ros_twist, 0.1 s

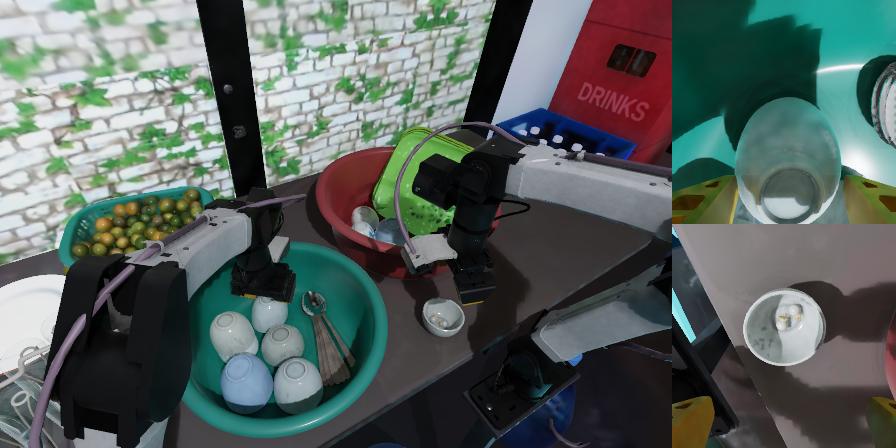R 172 -263 151, -1 0 -100, 95 -30 -1, 77. L 358 27 71, 15 -11 -98, -62 -78 -1, 53. Camera -87 117 651, 65 -36 -67, -48 -88 0

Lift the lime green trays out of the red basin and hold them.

right_twist: {linear: {x: -0.007, y: -0.002, z: 0.275}, angular: {x: 0.04, y: -0.17, z: 0.00}}
right_gripper: {position: 0.078}
left_twist: {linear: {x: 0.026, y: -0.016, z: 0.098}, angular: {x: -0.08, y: -0.09, z: 0.00}}
left_gripper: {position: 0.054}
